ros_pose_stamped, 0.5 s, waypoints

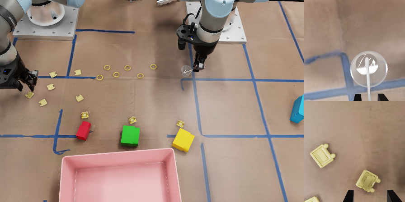R 382 -374 35, -1 0 -100, 1 -100 0, 36. L 293 243 51, 0 0 -100, -99 16 0, 18. Camera 866 16 804, -49 6 -87, 2 100 6
right_pose: {position: {x: 0.3821, y: -0.3735, z: 0.0349}, orientation: {x: -1.000, y: -0.004, z: 0.003, w: 0.001}}
right_gripper: {position: 0.0355}
left_pose: {position: {x: 0.2928, y: 0.2428, z: 0.0515}, orientation: {x: 0.647, y: -0.762, z: 0.001, w: 0.001}}
left_gripper: {position: 0.0182}

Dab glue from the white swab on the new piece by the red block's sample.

right_pose: {position: {x: 0.3819, y: -0.3734, z: 0.0347}, orientation: {x: -1.000, y: -0.004, z: 0.003, w: 0.001}}
right_gripper: {position: 0.0358}
left_gripper: {position: 0.0001}
